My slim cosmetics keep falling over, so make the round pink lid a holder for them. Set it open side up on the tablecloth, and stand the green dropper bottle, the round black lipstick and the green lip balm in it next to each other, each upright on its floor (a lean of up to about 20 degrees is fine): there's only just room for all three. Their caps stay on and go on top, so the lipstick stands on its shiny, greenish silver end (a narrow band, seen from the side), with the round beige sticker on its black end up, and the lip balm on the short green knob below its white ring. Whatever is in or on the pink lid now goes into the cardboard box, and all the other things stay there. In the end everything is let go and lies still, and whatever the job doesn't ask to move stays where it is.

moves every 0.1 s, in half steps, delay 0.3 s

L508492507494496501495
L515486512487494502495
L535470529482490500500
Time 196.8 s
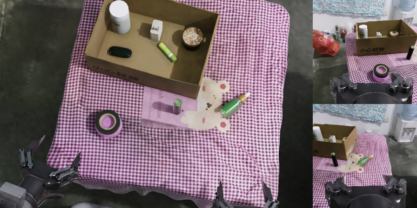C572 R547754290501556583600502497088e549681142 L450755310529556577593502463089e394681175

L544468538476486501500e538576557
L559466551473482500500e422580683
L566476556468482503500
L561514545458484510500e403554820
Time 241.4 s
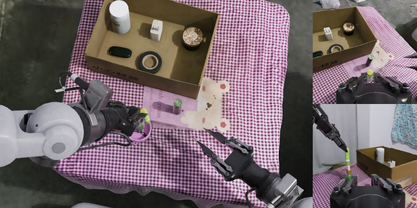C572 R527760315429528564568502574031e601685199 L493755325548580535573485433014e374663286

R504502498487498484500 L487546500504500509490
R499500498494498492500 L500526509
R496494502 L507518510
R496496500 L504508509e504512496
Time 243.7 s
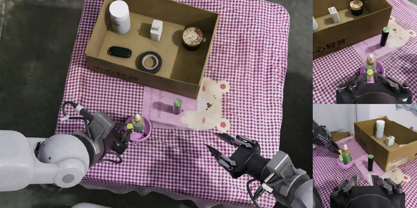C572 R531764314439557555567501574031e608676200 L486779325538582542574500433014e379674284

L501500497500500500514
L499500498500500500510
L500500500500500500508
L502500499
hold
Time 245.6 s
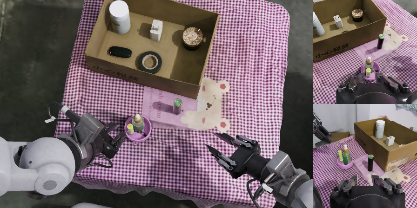C572 R531764314439557555567501574031e608676200 L482764320539582542574500433022e372667281

L570476537504500496500
L583494545504500496500
L590512551506500495500
L576536545504500496500
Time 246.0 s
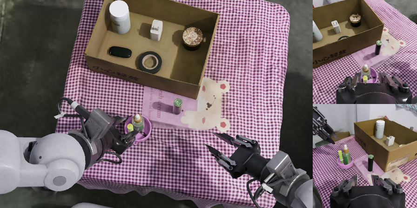C572 R531764314439557555567501574031e608676200 L489761323539581543574500433038e376670284

L560546539505500497500
L537548529e543538501
L525544514502500499500e530534494
L509526509
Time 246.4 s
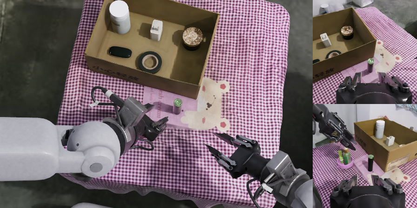C572 R531764314439557555567501574031e608676200 L506765331543578546574499432038e389678290

L500510504
hold
hold
hold
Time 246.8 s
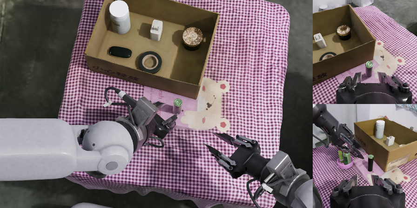C572 R531764314439557555567501574031e608676200 L511772334543577547574500432038e395683290

L506508508
L513518513
L519530520
L522538525
L515534521
L508526516
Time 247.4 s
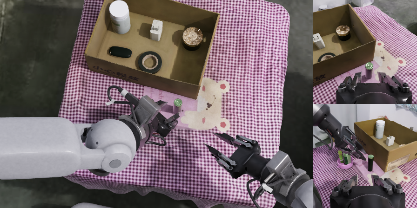C572 R531764314439557555567501574031e608676200 L513774336544577547574500432038e397684290

L502514508
L501506502
hold
hold
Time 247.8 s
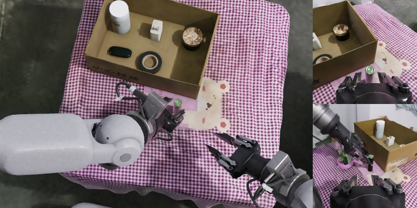C572 R531764314439557555567501574031e608676200 L516780339543577547574500432038e402686291

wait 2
R500500500500500500507 L499500498500500500471
R500500500500500500507 L499500498500498500471
R500500500500500500505 L500500500500498500480
L502500499500500500490
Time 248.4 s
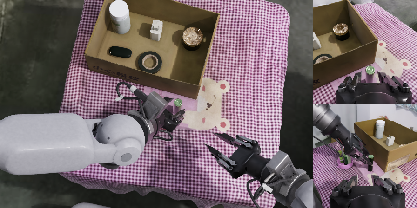C572 R531764314439557555567501574032e608676200 L516780339543577547574500432034e402686291

L500500500499500498490
L500500500499500498490
hold
L496490502
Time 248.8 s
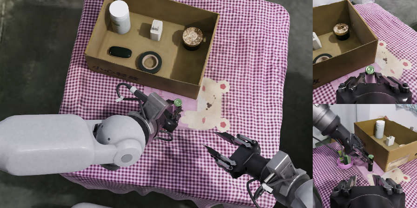C572 R531764314439557555567501574038e608676200 L516780339543577548574500433021e402686291

L496480500
L495466494494498487490
L495454489488496477490
R494494496498502510500 L485450483480494465490
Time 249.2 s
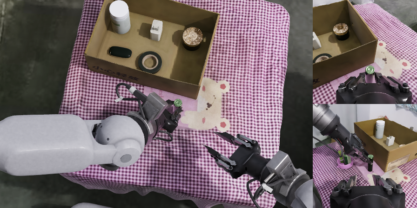C572 R531764314439557555567501574038e608676200 L516779339543577547574500433021e401686291

R490490494496504520500 L486448471473494455490
R489490487495510534500 L476452470469490448490
R484486486493514548500 L475454468467490443490e427488434
R481486480491516558500 L471460465464490442490e436496431
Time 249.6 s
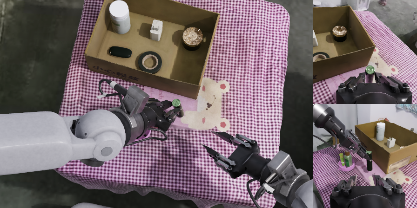C572 R530763314436554555567505574038e608677200 L515771335558571540573476436021e391682287

R481482480491518563500 L470462471464488442490
R479484477489518564500 L468464471465488444490
R478482478490518565500 L469464469465488444490
R478482479490518565500e432560467 L469466469465488444490
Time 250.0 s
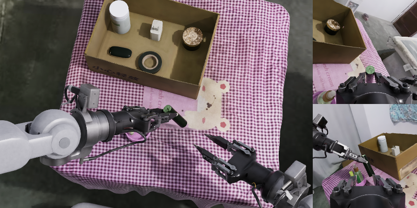C572 R525756311425529559566534567038e603681197 L512760327583549528556433452021e377680275

R479484477489518566500e425560466 L469468469465490444490
R483486479489518559500 L474472471468490449490
R482490482490516552500 L480476474471492456490e512536456
R487492488493510539500 L487482478479494468490e511530463
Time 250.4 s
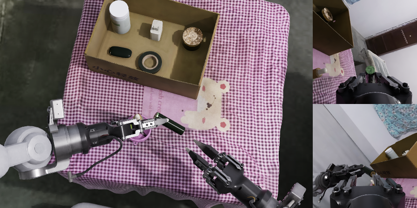C572 R519750307426495568548566557038e592692192 L506750321595516526522406476021e373682266

R490498489494508528500 L488488490484494477490
R500502496497506513500 L494492496492498488490
R497506495
R502506499
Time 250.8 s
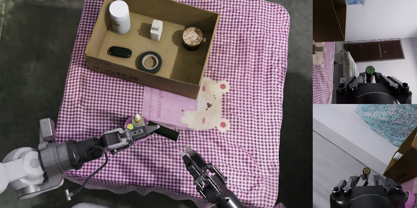C572 R516746304438475575527582550038e581700187 L502745315595493530495400494021e374687259

hold
hold
hold
hold
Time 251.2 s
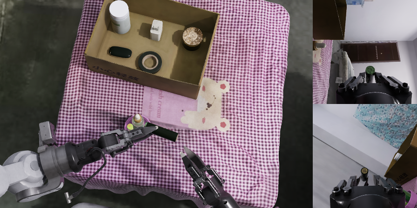C572 R515746303440473576525583549038e579701187 L502745315595491531492400496021e375688258

hold
R494498510
R487494518
R477490530
R469486536501498502500
R473486531
R482488522
R490494512
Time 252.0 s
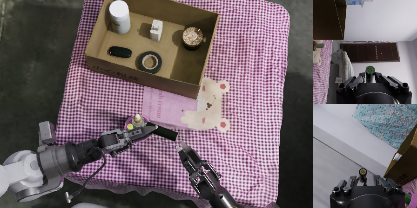C572 R513746307441474576525584549038e578702188 L502744315595491531492400496021e375688258

R494496505
R496498502
hold
hold
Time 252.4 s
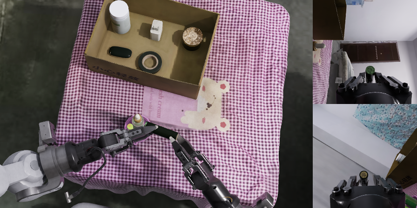C572 R510744311441473576525584549038e577703191 L502744315595491531491400496021e375688258

hold
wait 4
R500500500500500500472
R500500500500500500472
R500500500500500500480
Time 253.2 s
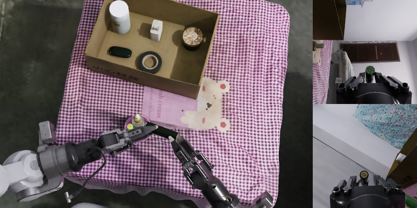C572 R509744311440473576524584549038e577703191 L502744315595491531491400496021e375688258

R500502500500500500490
R500502500500500500490
R500500500500500500490
hold
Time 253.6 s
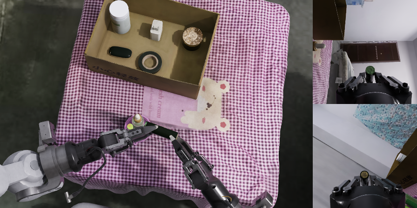C572 R509744311440473575524584549021e577703191 L502744315595491531492400496021e375688258

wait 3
L502500499500500500519
L502500499500500500519
L502502499500500500515
L500502500500500500505
hold
hold
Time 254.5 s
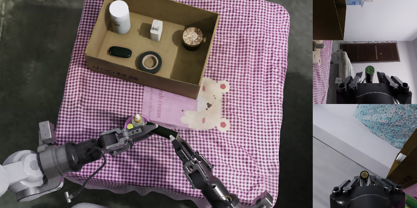C572 R509744311440473575524584549021e577703191 L502744315595491531491400496036e375688258

hold
L488504495
L478504491
L458508483
L445510476
R496506502497498490490 L425520466
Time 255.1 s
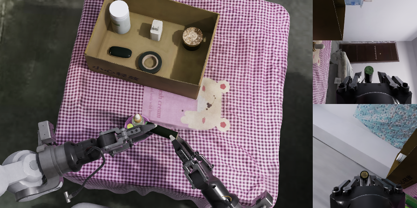C572 R509744311440473575524584549021e577703191 L501744315595490531491401496038e374687258

R492510502495496480490 L412524459
R488510504495492467490 L410534455
R482514505494490456490 L419534454e478486466
R478514509491488446490 L436530463e487492469
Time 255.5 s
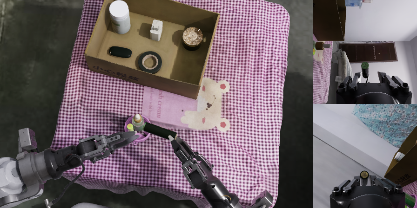C572 R509745312438477575528583548021e579702191 L488745311594489531490401495038e369683255

R471514510490486440490 L449524474
R470510511491484437490 L473512487
R470508511490484436490 L490508494
R470506511491484437490e515492530 L498502496
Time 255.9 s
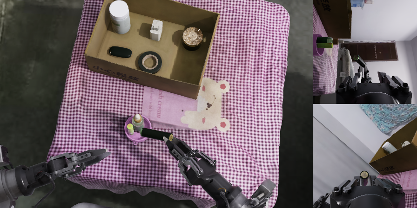C572 R506752313430508571554572544020e589695192 L474750303595490531491401496038e365680250

R467506510492484439490e497512539 L498502496
R469508513492486439490 L498502496
R467508514491486437490 L498502496
R465510520494486447490 L498502496
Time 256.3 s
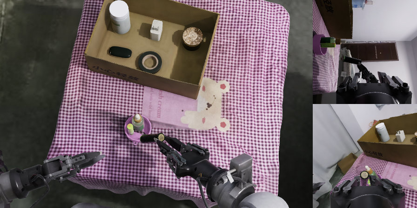C572 R502758313435544562575547546020e596690197 L472751302595490531491400496038e365680250

R462510523494488456490e507484662
R473518527495492469490e523456670
R487520531500492473490
R490520525500496487490
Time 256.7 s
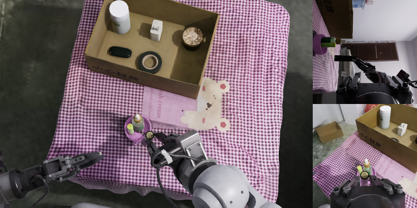C572 R496763315456574551585515551020e590697210 L472751302595490531491400496038e365680250

R487514518e497484551
R499510512e504482534
R502500508
hold
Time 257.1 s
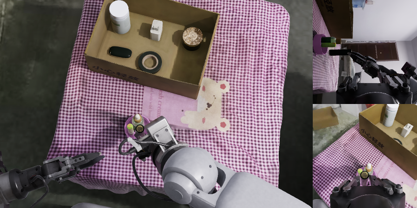C572 R491767320467582547584502555020e591692236 L471751302595491531491400496038e365680250

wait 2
R499502503
R497504504
R496512504e499484530
R495518507e501480538
R501524506
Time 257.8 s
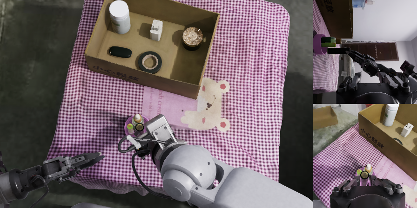C572 R491768321467582547584502555020e592689241 L471751301595491531491400496038e365680249

R502528504
R500526500e497486526
R501524497e500482531
R504514503
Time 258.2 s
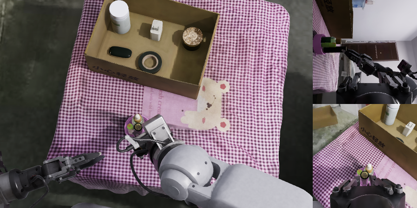C572 R490772322467582548584502555020e592687245 L471751301595491531491400496038e365680249

R503510501
R500504500
Re500490513
Re500490513
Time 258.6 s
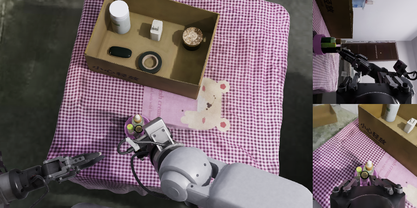C572 R490775322468582548584501555020e591685249 L471751301595491531491400496039e365680249

hold
hold
hold
R500502500499502498514
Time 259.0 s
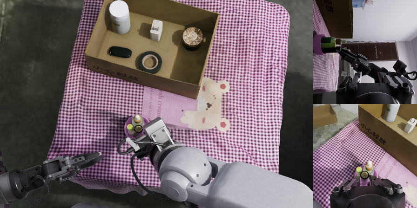C572 R490776322467582548584502555020e592684250 L471751301595491531491400496039e365680249

R500502500499502498510
R500500500500500500507
hold
hold
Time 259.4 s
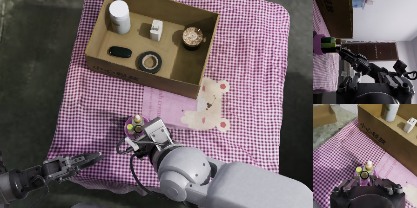C572 R490776322468582548584501554026e591684250 L471751301595491531491400496039e365680249

hold
R503494496
R505488493
R506478486
R509470482e521470510
R512462476e530460510
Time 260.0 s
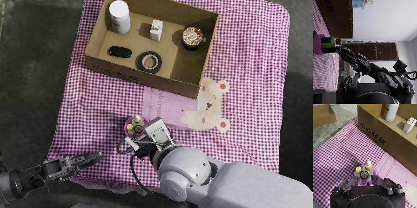C572 R490776322468582548584501554029e591684250 L471751301595491531491400496039e365680249

R518454473
R525454461
R529454454
R530460453e541456479
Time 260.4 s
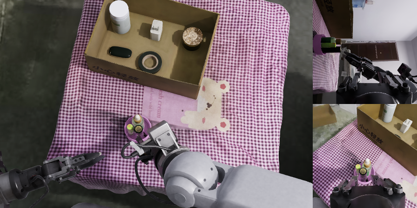C572 R494769318469582548584501554029e597678250 L471751301595491531491400496039e365680249

R527466455e536454482
R523474466
R518480473
R507486487
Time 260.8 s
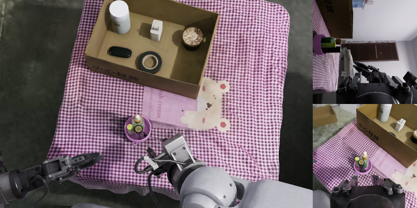C572 R500762310468582548584501554029e604672245 L471751301595491531491400496039e365680249

R498494496
R496496500
R497496499
R497498499
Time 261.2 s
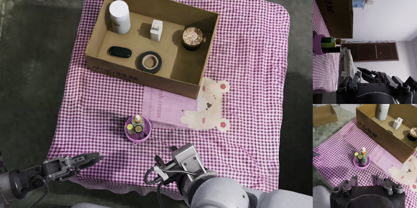C572 R504759305468582548584501554029e608667241 L471751301595491531491400496039e365680249

hold
hold
hold
hold
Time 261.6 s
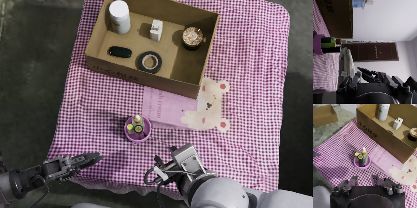C572 R504759305468582548584501554029e608667241 L471751301595491531491400496039e365680249

hold
hold
hold
hold
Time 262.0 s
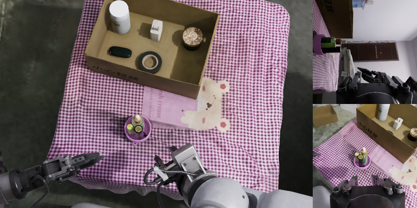C572 R504759305468582548584501554029e608667241 L471751301595491531491400496039e365680249

hold
hold
hold
hold
